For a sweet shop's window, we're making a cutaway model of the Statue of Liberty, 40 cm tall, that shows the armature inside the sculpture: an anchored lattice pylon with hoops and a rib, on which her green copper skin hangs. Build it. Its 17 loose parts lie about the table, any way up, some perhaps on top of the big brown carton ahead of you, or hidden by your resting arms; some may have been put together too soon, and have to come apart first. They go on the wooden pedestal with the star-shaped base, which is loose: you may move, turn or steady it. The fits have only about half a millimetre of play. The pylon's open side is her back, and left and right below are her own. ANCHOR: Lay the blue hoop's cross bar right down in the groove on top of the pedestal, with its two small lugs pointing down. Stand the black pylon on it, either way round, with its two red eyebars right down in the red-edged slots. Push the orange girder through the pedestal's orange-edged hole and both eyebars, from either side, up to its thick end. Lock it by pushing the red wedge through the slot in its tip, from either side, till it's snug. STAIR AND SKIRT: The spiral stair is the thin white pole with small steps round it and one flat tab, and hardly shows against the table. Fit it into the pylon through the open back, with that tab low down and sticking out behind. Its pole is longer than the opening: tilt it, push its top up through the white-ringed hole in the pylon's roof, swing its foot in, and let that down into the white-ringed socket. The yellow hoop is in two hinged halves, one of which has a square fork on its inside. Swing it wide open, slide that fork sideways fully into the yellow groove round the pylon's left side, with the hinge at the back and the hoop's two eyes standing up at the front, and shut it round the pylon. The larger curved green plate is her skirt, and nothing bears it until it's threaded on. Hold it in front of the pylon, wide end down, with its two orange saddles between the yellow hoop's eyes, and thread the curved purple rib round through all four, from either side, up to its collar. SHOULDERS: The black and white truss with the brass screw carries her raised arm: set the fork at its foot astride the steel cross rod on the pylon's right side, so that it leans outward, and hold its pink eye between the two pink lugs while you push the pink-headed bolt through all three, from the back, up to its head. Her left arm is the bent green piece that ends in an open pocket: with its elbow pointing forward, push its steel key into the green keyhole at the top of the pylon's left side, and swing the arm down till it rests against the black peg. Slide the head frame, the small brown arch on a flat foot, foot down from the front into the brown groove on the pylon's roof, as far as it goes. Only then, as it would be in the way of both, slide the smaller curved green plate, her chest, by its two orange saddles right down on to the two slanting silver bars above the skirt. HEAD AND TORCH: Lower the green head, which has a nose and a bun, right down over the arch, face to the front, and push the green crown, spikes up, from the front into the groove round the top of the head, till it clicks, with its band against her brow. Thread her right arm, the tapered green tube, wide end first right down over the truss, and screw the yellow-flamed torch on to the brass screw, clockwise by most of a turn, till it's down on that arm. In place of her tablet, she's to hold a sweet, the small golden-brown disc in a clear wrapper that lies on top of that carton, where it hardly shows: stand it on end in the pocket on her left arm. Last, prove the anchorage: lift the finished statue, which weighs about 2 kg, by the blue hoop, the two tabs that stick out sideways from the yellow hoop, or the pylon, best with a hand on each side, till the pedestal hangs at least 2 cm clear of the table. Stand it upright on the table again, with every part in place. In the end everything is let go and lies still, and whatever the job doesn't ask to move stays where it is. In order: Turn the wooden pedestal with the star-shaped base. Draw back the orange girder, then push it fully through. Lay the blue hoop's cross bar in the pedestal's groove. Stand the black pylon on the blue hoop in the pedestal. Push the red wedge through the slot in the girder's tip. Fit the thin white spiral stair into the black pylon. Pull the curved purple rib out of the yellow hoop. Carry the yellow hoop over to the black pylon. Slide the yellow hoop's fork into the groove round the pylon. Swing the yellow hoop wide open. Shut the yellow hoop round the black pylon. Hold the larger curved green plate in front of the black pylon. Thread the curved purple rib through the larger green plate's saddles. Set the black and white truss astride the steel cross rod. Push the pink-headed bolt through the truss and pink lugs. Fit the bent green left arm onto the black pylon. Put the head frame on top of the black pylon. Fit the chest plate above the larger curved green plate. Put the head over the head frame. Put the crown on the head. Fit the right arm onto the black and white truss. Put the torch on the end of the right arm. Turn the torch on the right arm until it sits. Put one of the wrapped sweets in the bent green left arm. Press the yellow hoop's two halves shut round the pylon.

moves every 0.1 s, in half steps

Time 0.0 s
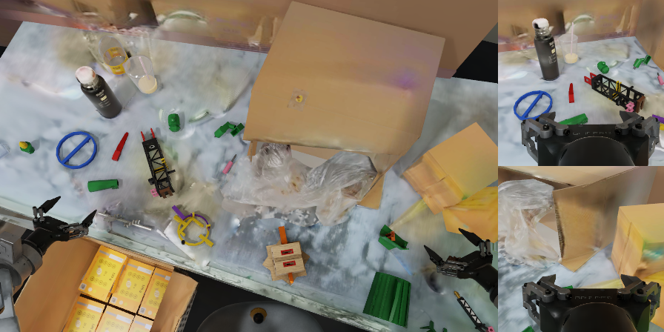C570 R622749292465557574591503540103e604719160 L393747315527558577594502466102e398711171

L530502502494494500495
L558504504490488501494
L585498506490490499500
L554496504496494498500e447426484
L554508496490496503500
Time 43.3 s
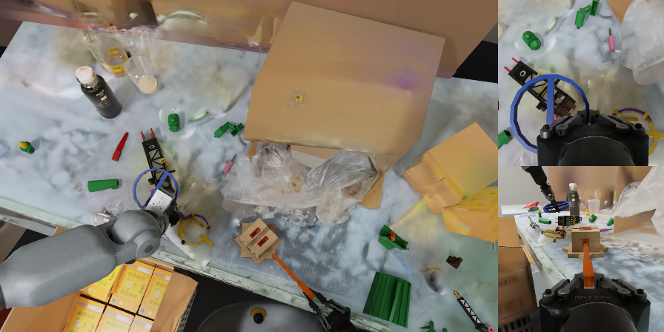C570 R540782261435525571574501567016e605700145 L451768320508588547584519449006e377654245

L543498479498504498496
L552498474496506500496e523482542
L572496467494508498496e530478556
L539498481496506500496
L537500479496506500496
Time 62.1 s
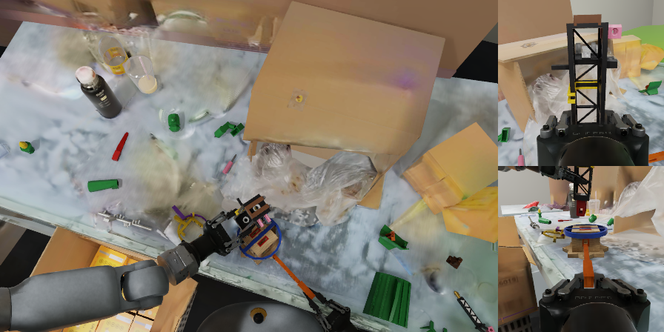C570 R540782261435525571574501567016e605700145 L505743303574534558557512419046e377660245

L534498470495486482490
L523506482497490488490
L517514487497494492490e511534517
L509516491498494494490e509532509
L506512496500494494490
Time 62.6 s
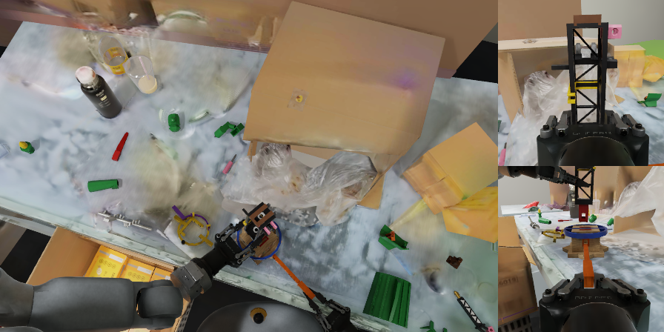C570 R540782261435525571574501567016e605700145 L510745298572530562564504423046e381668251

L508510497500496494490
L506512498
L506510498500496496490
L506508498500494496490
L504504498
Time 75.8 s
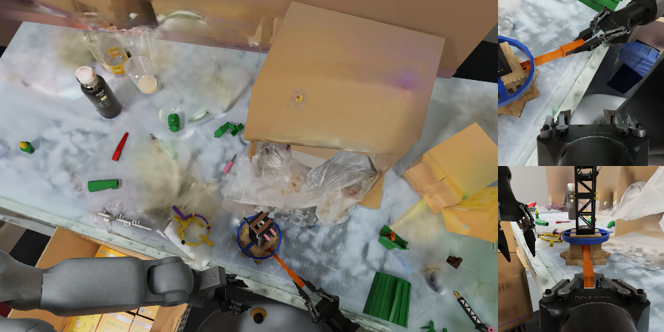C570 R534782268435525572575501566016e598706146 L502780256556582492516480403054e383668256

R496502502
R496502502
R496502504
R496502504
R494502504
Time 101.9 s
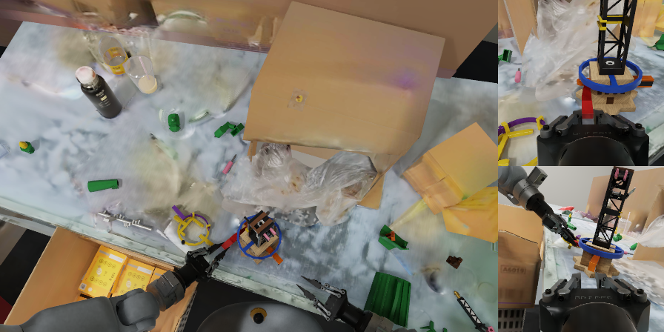C570 R535777266420519557552477582023e617705158 L487782292565549558567500425018e374680228

L513498511
L509498509
L509498509
L513498511
L511498509
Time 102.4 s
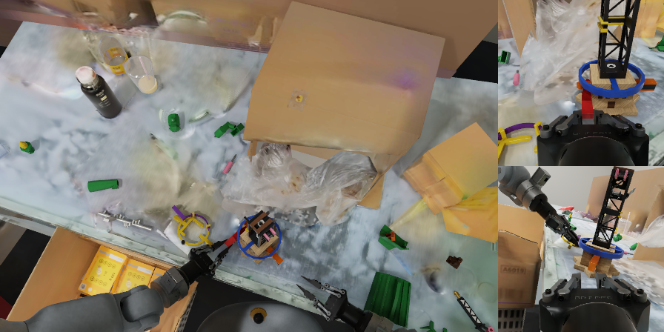C570 R535777266420519557552477582023e617705158 L489782294565549558567500425018e375682229

L509498509
L511498511
L509498509
L507498508
L506498506
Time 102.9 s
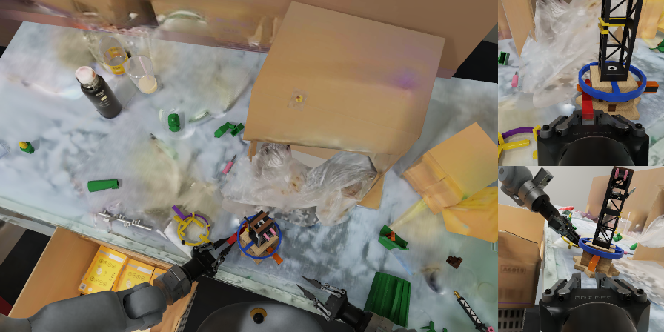C570 R535777266420519557552477582023e617705158 L490782295565549558567500425018e376683230

L504498506
L504500506
L506500506
L504498506
L504498506
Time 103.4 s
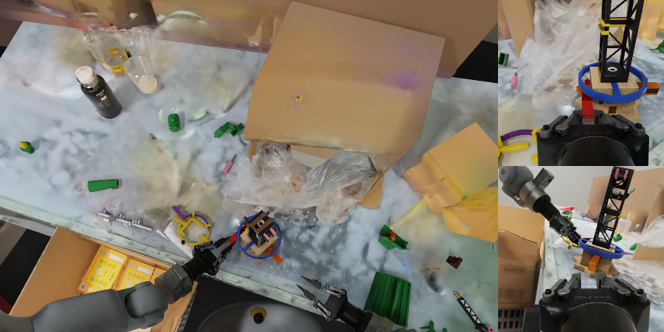C570 R535777266420519557552477582023e617705158 L491782296565548558567500425018e376684231

L504498506
L504498506
L504500506
L504500506
L504498506
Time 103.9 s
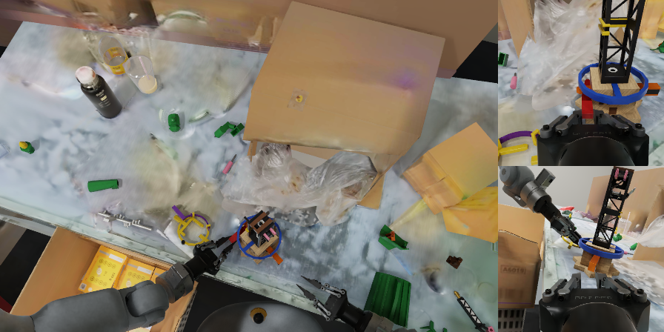C570 R535777266420519557552477582023e617705158 L492782296565549558567500425018e376684231

L500500500
hold
hold
hold
L500500500500500500514
L500500500500500500509
L500500500500500500507
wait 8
L487492491
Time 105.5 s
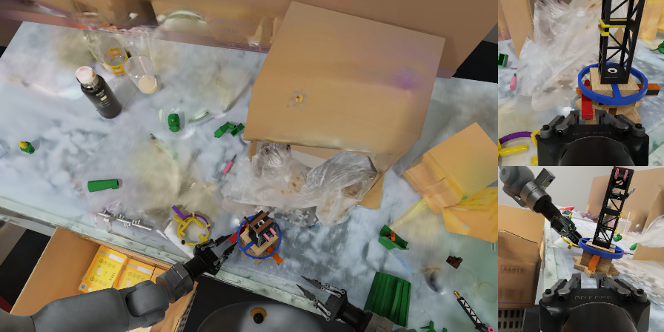C570 R535777266420519557552477582023e617705158 L491781296565548558566500425026e376683231

L479484481
L478482479
L486486479
L489490483
L491492485
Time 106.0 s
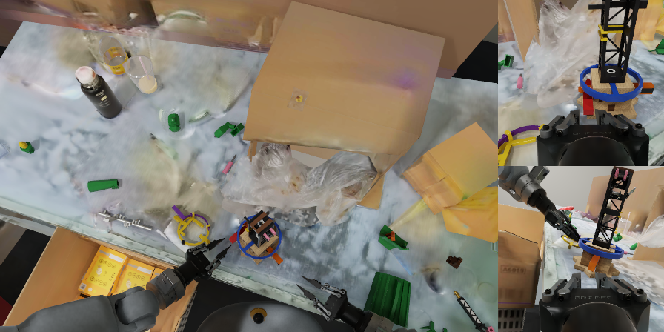C570 R535777266420519557552477582023e617705158 L487778293565548559567501425026e373678227

L491492487
L491494487
L491494487
L493494486
L497496490
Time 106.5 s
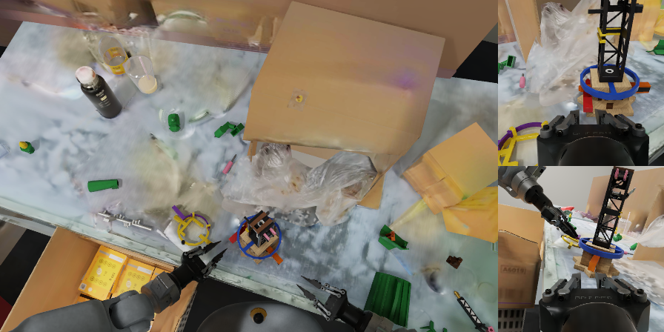C570 R535777266420519557552477582023e617705158 L484776290565548559567501425026e372675224

L500498494
hold
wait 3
L494500500e498494498
L474494508502504506500e495478490
L447484520503506512500e490456475
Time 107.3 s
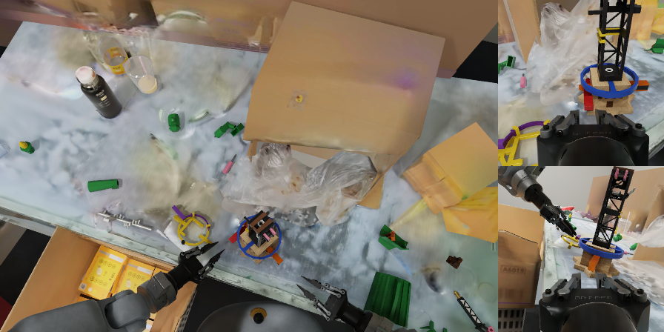C570 R535777266420519557552477582023e617705158 L481775290565550557565502424026e372672221

L422472530503508516500e487438457
L406462531503506518500e488432441
L392452530503502518500e492432420
L389442522501500514500e499442402
L393434514499498510500e508460383
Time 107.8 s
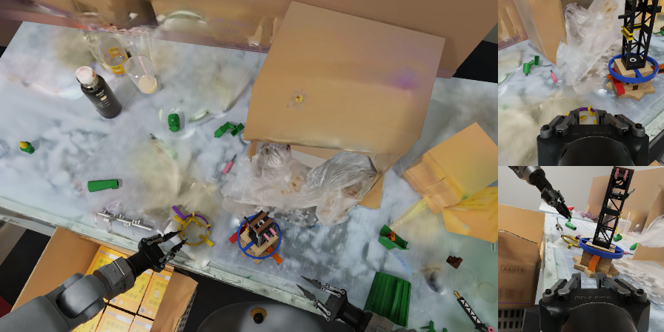C570 R535777266420519557552477582023e617705158 L455764295560559554560511421026e370657202

L406430505498494502500e519486368
L426428497500490496500e527510372
L451434487499492490500e535530379
L475436486501494484500e540548393
L491442489503494482500e540558413
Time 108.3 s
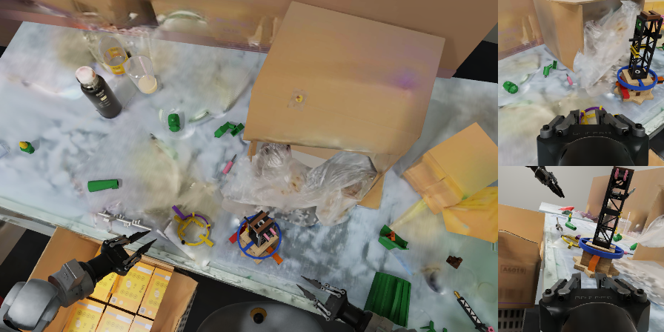C570 R535777266420519557552477582023e617705158 L441747292561555557565506424026e377661173

L503452490503496482500e537558433
L509462491503498484500e531548454
L506478498501498490500e518530475
L502492500e507512491
hold
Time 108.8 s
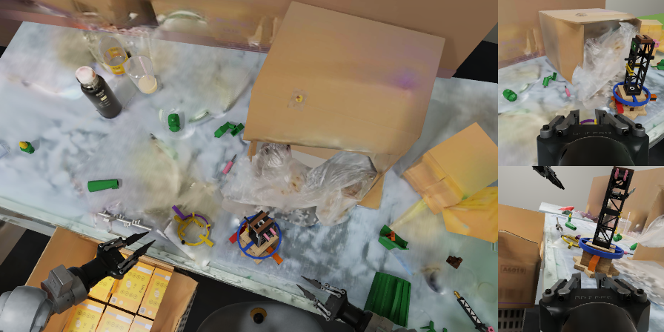C570 R535777266420519557552477582023e617705158 L442741290565548558566500425026e383670164

hold
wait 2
L516516521490498495510
L531532540477494492510
L529532540479496493508
L523540536478496496500
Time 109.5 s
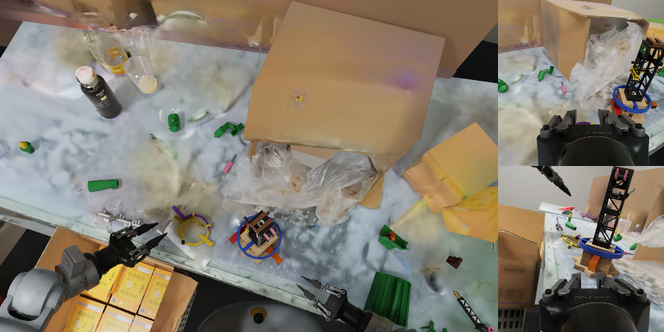C570 R535777266420519557552477582023e617705158 L448746297566552553568486428036e377669177

L517554541470494498500
L510538529478496500500
L497542520478496506500
L491558521469492510500
L477558522469492516500
